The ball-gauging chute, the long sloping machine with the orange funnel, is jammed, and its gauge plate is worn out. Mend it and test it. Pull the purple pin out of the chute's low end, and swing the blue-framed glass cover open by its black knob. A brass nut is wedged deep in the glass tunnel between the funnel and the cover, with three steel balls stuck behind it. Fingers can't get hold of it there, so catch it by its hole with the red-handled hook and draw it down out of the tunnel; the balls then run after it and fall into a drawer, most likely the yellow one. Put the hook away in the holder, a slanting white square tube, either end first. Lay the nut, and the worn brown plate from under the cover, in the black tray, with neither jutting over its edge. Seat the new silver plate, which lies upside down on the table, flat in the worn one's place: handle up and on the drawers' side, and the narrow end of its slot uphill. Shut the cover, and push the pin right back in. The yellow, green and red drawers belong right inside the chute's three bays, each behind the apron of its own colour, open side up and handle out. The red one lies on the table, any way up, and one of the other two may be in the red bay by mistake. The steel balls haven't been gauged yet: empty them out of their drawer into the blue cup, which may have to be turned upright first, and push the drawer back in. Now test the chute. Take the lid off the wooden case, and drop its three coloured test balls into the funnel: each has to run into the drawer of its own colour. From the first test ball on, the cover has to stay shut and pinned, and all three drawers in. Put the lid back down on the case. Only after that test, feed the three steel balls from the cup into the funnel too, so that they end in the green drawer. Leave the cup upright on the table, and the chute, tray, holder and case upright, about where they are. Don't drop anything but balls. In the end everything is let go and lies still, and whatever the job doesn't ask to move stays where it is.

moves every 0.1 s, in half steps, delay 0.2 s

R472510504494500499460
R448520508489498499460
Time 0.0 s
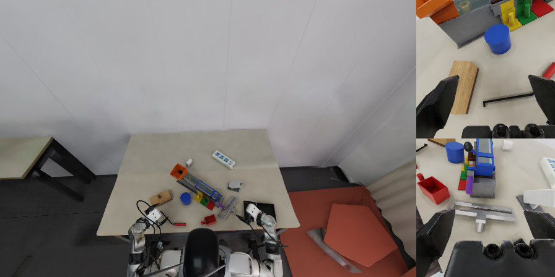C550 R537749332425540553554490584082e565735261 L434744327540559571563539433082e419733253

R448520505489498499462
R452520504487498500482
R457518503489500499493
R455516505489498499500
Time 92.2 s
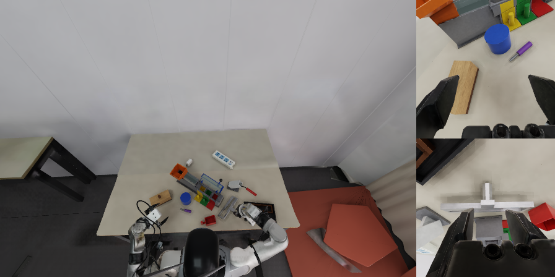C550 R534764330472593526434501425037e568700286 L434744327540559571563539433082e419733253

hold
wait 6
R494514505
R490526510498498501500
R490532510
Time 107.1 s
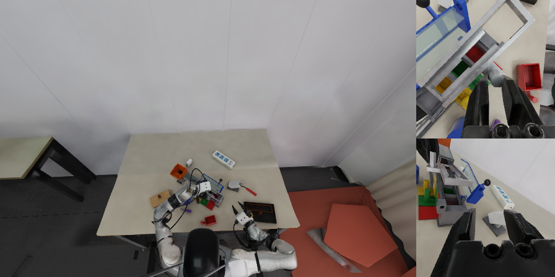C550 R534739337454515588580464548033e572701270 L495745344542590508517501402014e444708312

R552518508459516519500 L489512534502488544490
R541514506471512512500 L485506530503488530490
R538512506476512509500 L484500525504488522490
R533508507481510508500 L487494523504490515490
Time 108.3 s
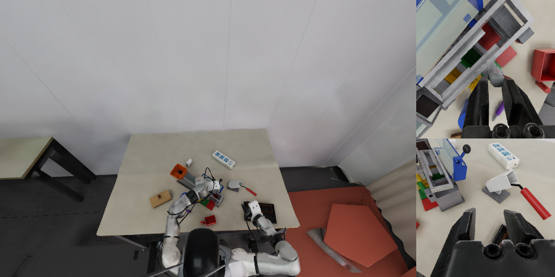C550 R547745338459543581590502544033e571694266 L494751348509599507520506402014e461702315

R514498504 L501492507
R511498504 L500496503
R511498504
R512496506
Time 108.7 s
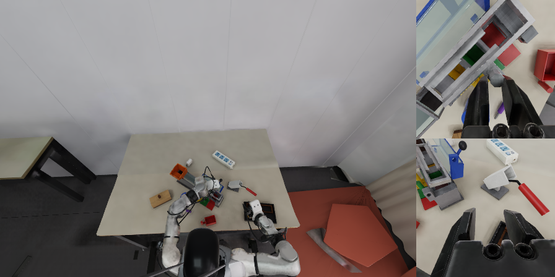C550 R547745338460545580590504543033e571694266 L494749350508599510521508403014e461701315

R511498504
R507498502
hold
hold
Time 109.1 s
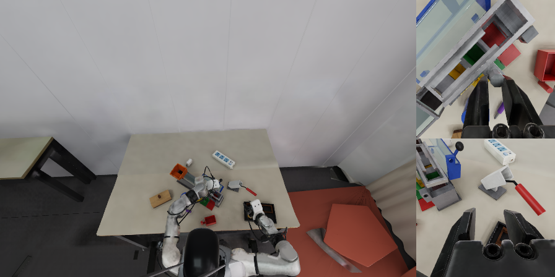C550 R549745339461545581591503542033e571693266 L494749350508599510522508403014e461701315

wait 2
L494508502500498500490
L489512506501496502490
L485516507
L487516505503496500490
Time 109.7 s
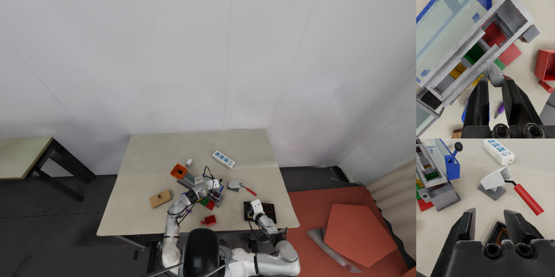C550 R549744339461545581591503542033e571693266 L493750350508599510523508403014e461702315

L488516504
L491514502
L496510501
L496510501
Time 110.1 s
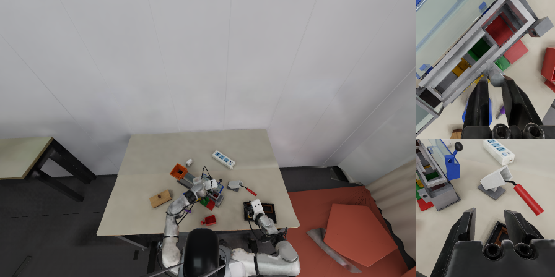C550 R549744339461545581591503542033e571693266 L491752351508599512525510404014e459703315

L497510500
L499508498
L499506498
L502504499
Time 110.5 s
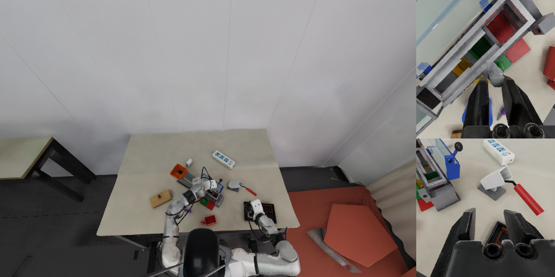C550 R549744339461545581591503542033e571693266 L490753351508599512525510404014e458704315

L502504499
hold
L502504499
L502502499
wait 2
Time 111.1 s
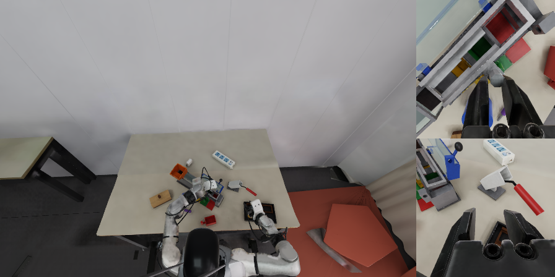C550 R549744339461545581591503542033e571693266 L490754351508599512524510403014e458704315

hold
L496504498
L495508497
L496510498
L499508498
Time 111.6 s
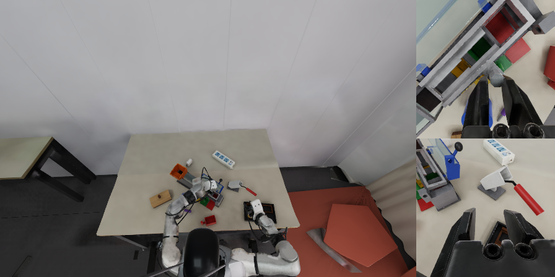C550 R549744339461545581591503542033e571693266 L490754351508599512524510403014e458705315

L498508501
L500506500
L498504501503502500490
L498504501
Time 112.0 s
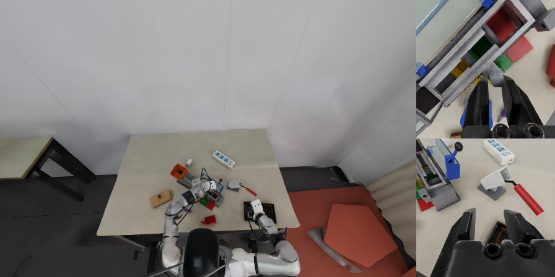C550 R549744339461545581591503542033e571693266 L489756351508599512524509403014e457706315

L500504503506502498490
L498506504506502495490
L497508502512502493490
L496512501515502490490
